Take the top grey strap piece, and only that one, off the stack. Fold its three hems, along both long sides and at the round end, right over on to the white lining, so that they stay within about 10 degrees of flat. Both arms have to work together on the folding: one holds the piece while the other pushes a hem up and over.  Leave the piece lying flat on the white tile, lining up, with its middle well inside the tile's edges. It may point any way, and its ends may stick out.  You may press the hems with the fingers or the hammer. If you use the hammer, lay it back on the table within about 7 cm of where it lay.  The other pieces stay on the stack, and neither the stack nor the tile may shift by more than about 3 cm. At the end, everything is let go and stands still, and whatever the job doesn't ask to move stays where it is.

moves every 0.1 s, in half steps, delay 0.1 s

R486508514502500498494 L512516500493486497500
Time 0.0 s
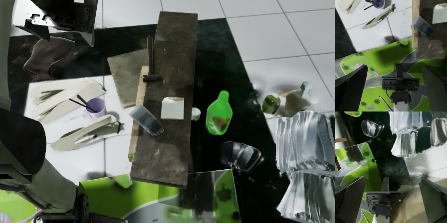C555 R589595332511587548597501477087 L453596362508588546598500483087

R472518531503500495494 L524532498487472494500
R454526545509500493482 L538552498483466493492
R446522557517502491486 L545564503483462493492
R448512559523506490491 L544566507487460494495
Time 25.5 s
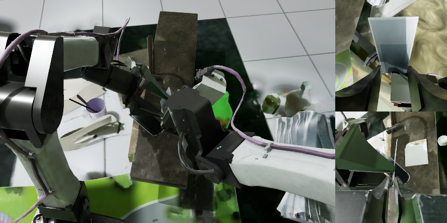C555 R501639352482537591587550497009 L500642354585552495550424541040

R504500501500500500491 L501494504
R504500501500500498491 L501494504
R500496500 L501494504
R498496500 L501494504
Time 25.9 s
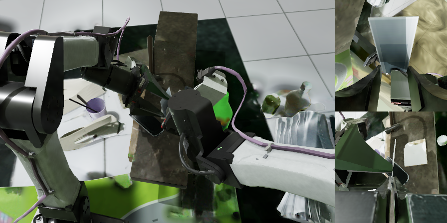C555 R501639352482537591587550497003 L500642354585552495550423541040

R498496500 L501494504
R498496500 L501494504
R500496500 L501494504
R500496500 L503496506501500496514
R498496500 L505498505501500496512
L512506510501500496515
R514504502499506494498 L513516520502498498506
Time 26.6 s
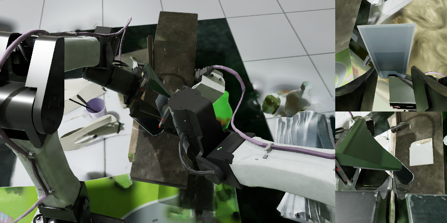C555 R499638352478536591585553500003 L501641353586551493549423541053

R519506503499508492498 L516522528
R519506503499508492498 L515530532504494499500
R516506502497506492498 L511530533504494499500
R512506500497504494498 L505528532504494501492
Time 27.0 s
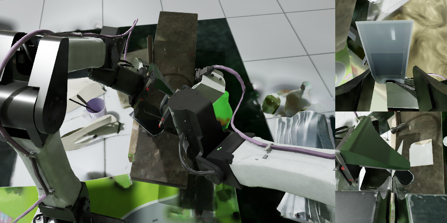C555 R499638352479536591585552500003 L504642353586551492549423541058

R510506500497504494498 L501524530504494501492
R508506499497502494498 L498524529504494501488
R506508497 L496522529506496501492
R503510495 L496522527506496501495
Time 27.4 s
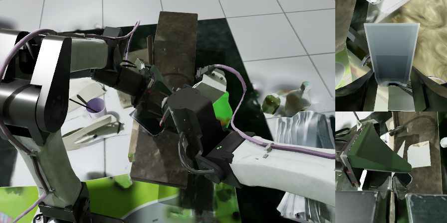C555 R500637353481535592586551498003 L505642353586550492549424542046

R503512495 L496520527506496501500
R501510496 L496518527506496501500
R501508496 L496516527508496501500
R500504498499500504498 L496510525508496501491
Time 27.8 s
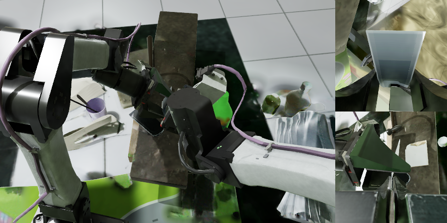C555 R501638352482537591587550497003 L505644354586550491549424543044

R500502498497502509498 L495504519508496501491
R498502498495506519498 L496502515506496501492
R498502498494510529498 L496502515506498501492
R498502498492514542498 L494500513506498501490
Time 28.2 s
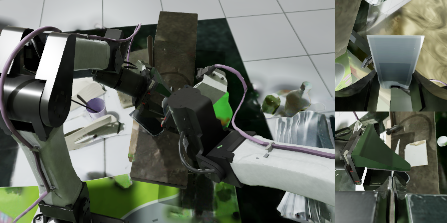C555 R501638353482537591586550496003 L505645354586550492549424543042

R497502496490518550498 L494500513506498501490
R495502495487522563498 L494500511506498501490
R493500495487524571498 L494496511506498499490
R493498495486528581498 L494494511506498499490
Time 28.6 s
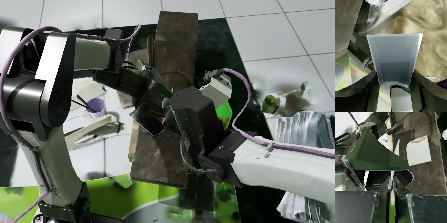C555 R501639353483538591578561489003 L505645354586551492549424543042

R493496495483530588498 L494492511508500499490
R493496493483530590498 L494492511508500499490
R493494495483530590498 L492490511510500498490
R495492497485530585498 L492490511510500498490
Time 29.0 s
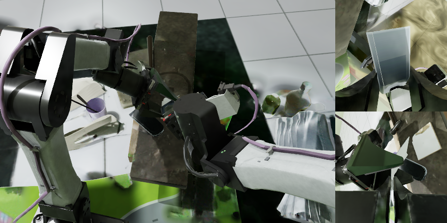C555 R501640352483539591552582475003 L505645355585551492549425544040

R496490499488528581498 L492488511508500499476
R498490498492522568498 L491488509506500499477
R498490502495520557498 L491490507504500499483
R500490502498516543498 L491492507504500501485
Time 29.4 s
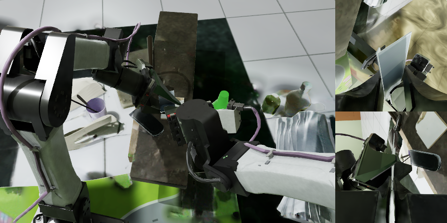C555 R501640352482540590517591463003 L505644355586550493548423542025

R500494502499512531498 L491494505503500504487
R500498500501506518498 L490500504501498506490
R500500498504502512498 L490504502499498506491
R500502498505500503498 L490506500499498506516
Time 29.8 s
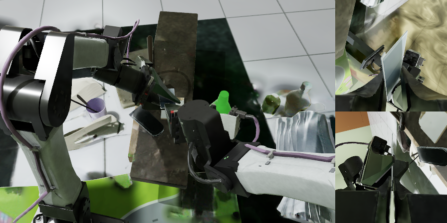C555 R501638352482539590502592460003 L505643356588548493546421540018

L492504499499498506516
R500502498507492483498 L494504499499500506530
R498498500513486468498 L504500487496504501519
R496494503519474440498 L510496486495504497523
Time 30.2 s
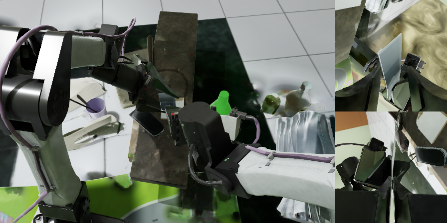C555 R501640352482540590506592461003 L503644359585552497549422540046

R497490505524466417498 L512494484493504497512
R497486507529458398498 L512496486493502497507
R495480509531454386498 L512498486493502497500
R497482507530454390498 L514500486493502497500
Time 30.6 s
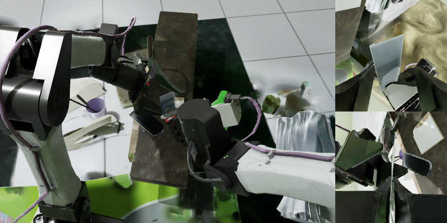C555 R501641351481539590547584474003 L503644359585552497549422539063

R501486504526458395498 L514500486493502497500
R507492503519474426498 L514500486493502497500
R507492503511486454498 L514500484493502497500
R505490505506496475498 L514500486493502497500
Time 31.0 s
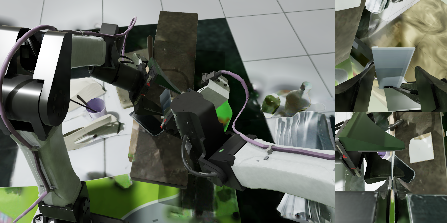C555 R500640351479538590582557496003 L503644359585552497549422539063

R503486508504500487498 L512500486493502497500
R502482510505502493498 L512500486493502497500
R502482510506504497498 L510500486493502497500
R501484508504504499498 L506502489495500497500
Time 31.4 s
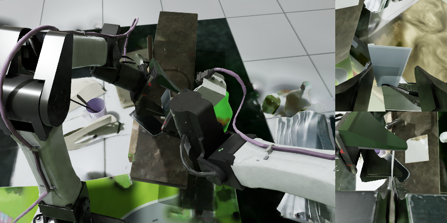C555 R500640351479539590586550499003 L504644358585552496549422540063

R501490506 L503500491
R503494504 L501498494
L502494500
L502494500
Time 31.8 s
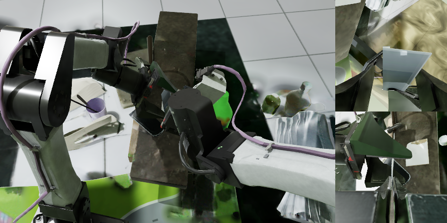C555 R501639352480537591587550498003 L505645357585552495549423542063

L502494498
L502496498
hold
hold
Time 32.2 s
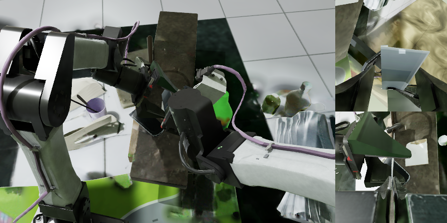C555 R501639352481537591587550498003 L505645357586551495548423541063

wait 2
L498496500504504501500
L498494500508506501500
L498494500512508500494
L496492503516510502494
L496490503516510502492
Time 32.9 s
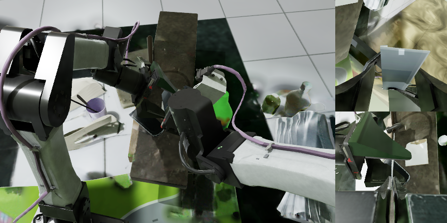C555 R501639352481537591587550498003 L505645357586551495549422539060

L496488503518510501500
L497488505514508502490
L499488504510506502492
L499488504506504501495
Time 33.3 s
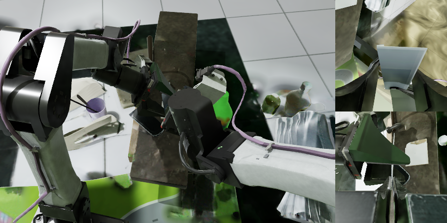C555 R501639352481537591587550498003 L505645356586551495549420533049

L499490504506504501500
L499490504504504501500
L499492504
L498496502502502502494
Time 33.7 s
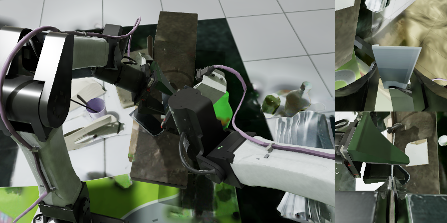C555 R501639352481537591587550498003 L505644357586551495550419530046

L498500498500500502494
hold
hold
hold
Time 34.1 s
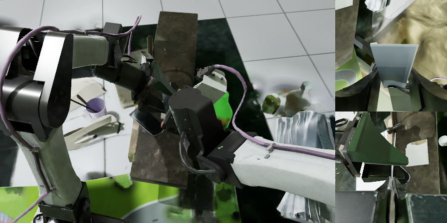C555 R501638352481537591587550498003 L505643357586551495550419529041

hold
L498502502500500502486
L498502502500500502486
L500500502500500500490
L500500502500500500491
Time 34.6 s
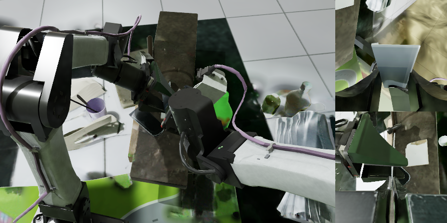C555 R501638352481537591587550498003 L505644357585552495551419529037

L500500502500500500491
R498502500500500500514
R498502500500500500514
R498502500500500500511
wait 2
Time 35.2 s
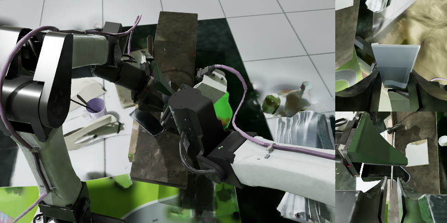C555 R501638352481537591587550498016 L505643357585552495551419529037

hold
R498504498504502499500
R497506496510504500500
R495508495516504500500
R499514494518506499500
R503518495518508497500
R504514497520508497500
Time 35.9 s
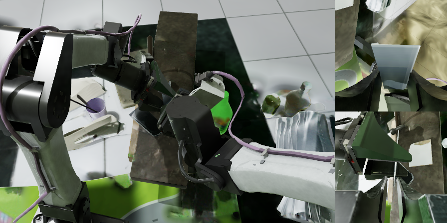C555 R499639351480532593586552500016 L505643357585552495551419529037

R506506499518508497500
R508502501514508498500
R510500502510506496500
R510504502507504495500
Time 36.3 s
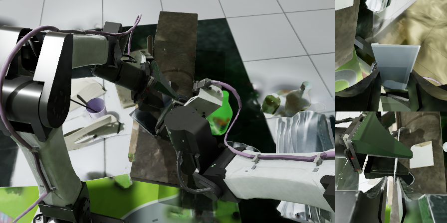C555 R498639350482526595585552502016 L505643357585552495551419529037

R510510498503504493500
R510514498503504493500
R510514496501502494500
R506510497
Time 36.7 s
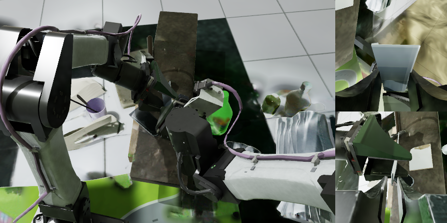C555 R499639351484524596586552502016 L505643357585552495551419529037

hold
hold
hold
hold
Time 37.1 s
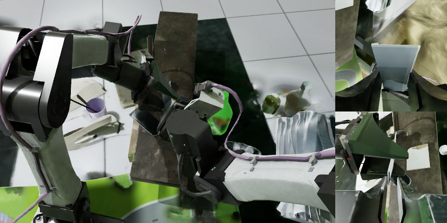C555 R500640350484524596586550502016 L505643357585552495551419529037

hold
R498498500498502498500 L500500498
R496494501498504498500 L500498498
R496494503497506496494
R496494503495508495494
R497496505495508497487
R499498504495506497490
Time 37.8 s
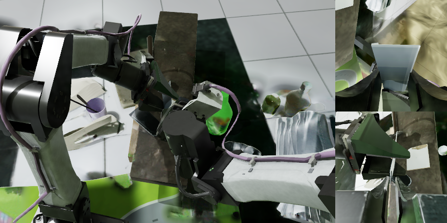C555 R499639350486524596587549500007 L505643357585552495551419529037

R501502504496504499500
R499500504
R499500504
hold
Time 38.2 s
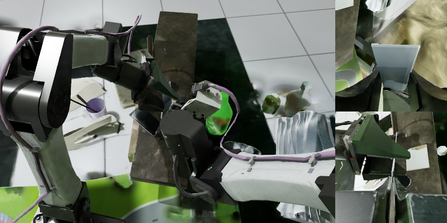C555 R499639350488524596587548499003 L505643357585552495551419529037

hold
R500502502499498492498
R500500502502496484498 L501498496
R500500502504492471498 L499498496
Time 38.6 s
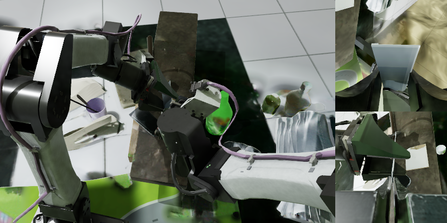C555 R499639350489526596588548497003 L505643357585552495551419529037

R500500502506488461498 L499498496
R498500500506486448498 L499498494
R500500500509482438498 L499498494
R502500500509480430498 L499498494
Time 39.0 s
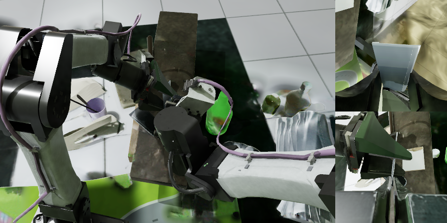C555 R499639351489526596593536501003 L505643357585552495551419528037

R504502499510478424498 L499498494
R506502499510478420498 L497498494
R508502499511480415498 L497500494
R508504499511480415498 L497500496496498501478
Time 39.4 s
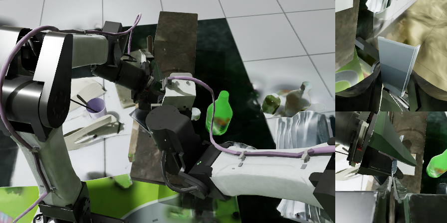C555 R498638351488525596599505511003 L504643357585552495551419528032

R508508499509478416498 L498498498498498500483
R508510497508478418498 L498498498498498498483
R508510497508480422498 L498498498498498498486
R506508497507482428498 L498496500500498498487
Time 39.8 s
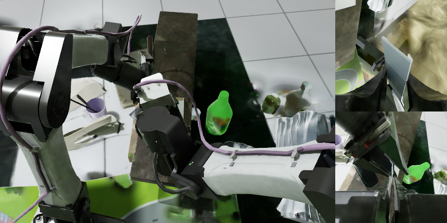C555 R498638351488525596592466520003 L504644357585553494552420529020

R506506499508484436498 L500494500501500496489
R508506501507484440498 L500494502501500496491
R508506501507486442498 L500494502501500496493
R509506503508488446498 L500494502503502495489
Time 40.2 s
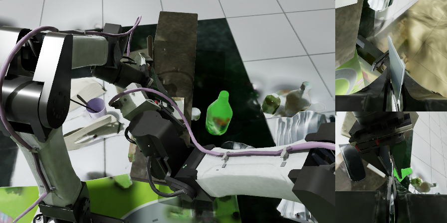C555 R498638350487526596574438527003 L504644356585553494552420530010

R509506503506490448498 L500494502503502495491
R509506503506492461498 L500494502503500495494
R508506501506494471498 L500494502
R508506501503496481498 L500496502
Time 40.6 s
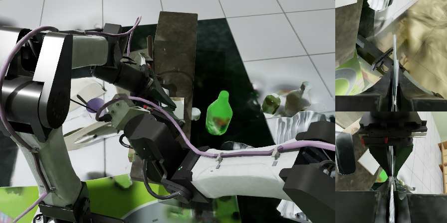C555 R497638350487526596555422529003 L504644356585553494552420530003

R508510501502498488498
R508514501500498490498 L500504500
R508514499499498492498 L500506500
R508514499499498492498 L500506500
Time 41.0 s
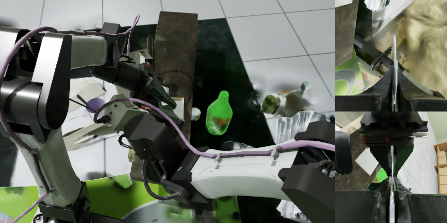C555 R497637351487525596552420528003 L504643356586551495550418529003

R508514499499498492498 L500506500
R506514497499498494498 L500506500
R506514497 L500506498
R506514497 L498506498
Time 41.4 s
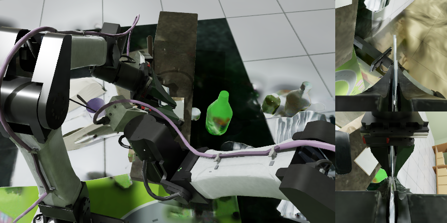C555 R497638351487524596551419528003 L504643356586550495550418528003

R506512497 L498504500
R506510497
R506510499
R506510499
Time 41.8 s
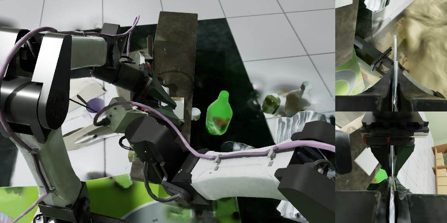C555 R497638350487524596551418527003 L504643356586550495550418529003

R506510499
R506510499
R506508499
R506508499
R506508499
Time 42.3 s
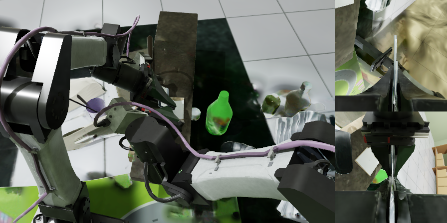C555 R497638350486524596550418528003 L504643356586551495550419529003

R506506499
R506506499
R504504499 L500500502500502500528
R504504499 L500498502500502500528
L501498504502500500520
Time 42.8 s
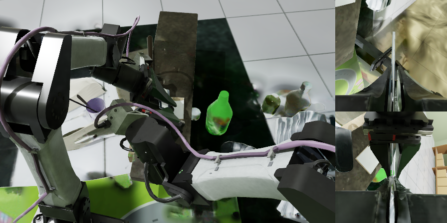C555 R499641350487528595547417530003 L504643356585552494551419530019

R483470505508500511498 L501500508
R477462506508500515498 L501502508
R479462505508500515498 L501500508
R481464507508500515498 L501500508
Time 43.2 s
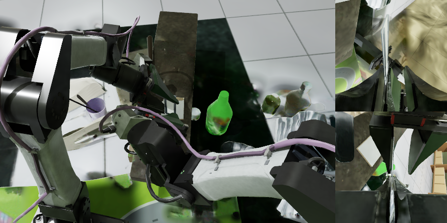C555 R501644350489530595544416532003 L504643355585552494551420531030

R491472507508500513498 L487492508504500499510
R501482506508500511498 L475484508504500499510
R512492510506500511498 L457468507504502499516
R521502515505500509498 L441458499498500500511
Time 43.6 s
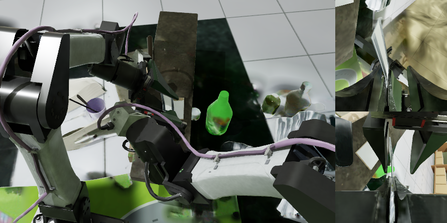C555 R500642350489528595547417530003 L502641357586551495550418528041

R525516520506490497498 L446460488494502501516
R524524525504478487498 L458466480492504501510
R514528526505466477498 L478480473490506502506
R506530527505458469498 L488490476490504502500
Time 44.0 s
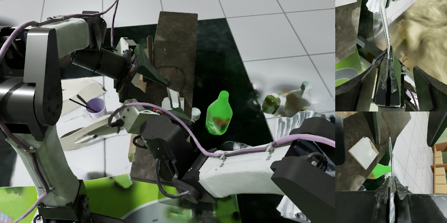C555 R505644354488527595545416530003 L495635360586551498550418526059

R498532527507452465498 L493498479490502500500
R494534525506450463498 L493500483490500500500
R490534524506448463498 L494500487492500501500
R487532522507446465498 L494500489492500501500
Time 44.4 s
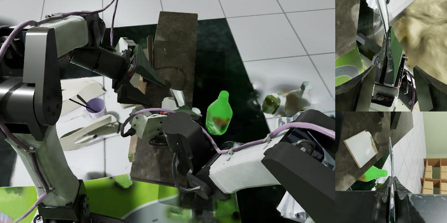C555 R508649359478530593526410536003 L494634358586551496551418526059

R487534518509446464498 L496500490494500501500
R486536514509444464498 L497500492
R483540511508444462498 L499502496
R483538509509444464498
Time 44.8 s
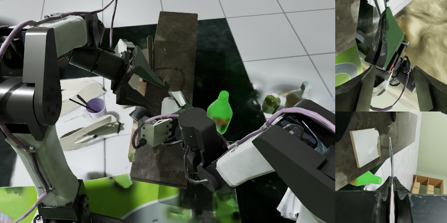C555 R510655363465535587502408538003 L494634357586551494551419528059

R480538503509448466498
R480536499508452472498
R479528495509460478498
R481520495508470487498
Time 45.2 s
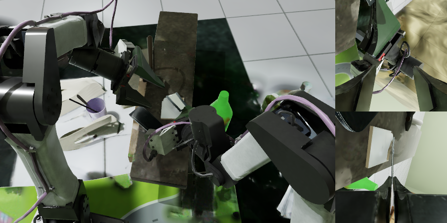C555 R510661365456542579480409537003 L494634357586551494551419528059

R483516495507478493498
R485516496506484499498
R490514498506488501498
R491512497506490501498
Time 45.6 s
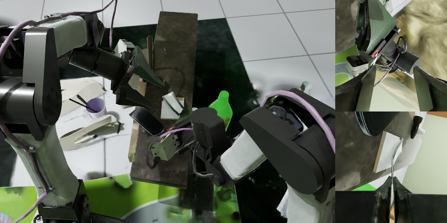C555 R509665365452544576473410535003 L494634357586551494551419528059

R492510499506490501498
R491506497504490501498
R493504497504490501498
R493498497505490503498
